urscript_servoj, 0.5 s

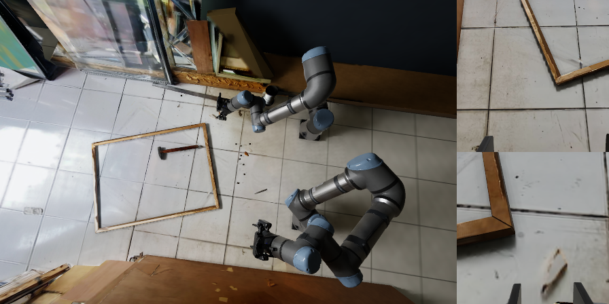R joints -76 -113 -120 -5 86 7, 648 -301 87, 53 6 -84, 10 -99 0, 45. L joints -44 -53 -111 -86 71 42, 372 372 426, 46 0 -89, 0 -100 0, 87. Camera 505 205 1368, 3 -20 -98, -99 -14 0
servoj([-1.3258, -1.9692, -2.0944, -0.0868, 1.4957, 0.1179]) # right
rq_move(124) # right
servoj([-0.7637, -0.9332, -1.9310, -1.4983, 1.2341, 0.7413]) # left
rq_move(1) # left

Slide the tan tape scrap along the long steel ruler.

servoj([-1.3563, -1.8711, -2.2866, 0.0252, 1.4968, 0.1136]) # right
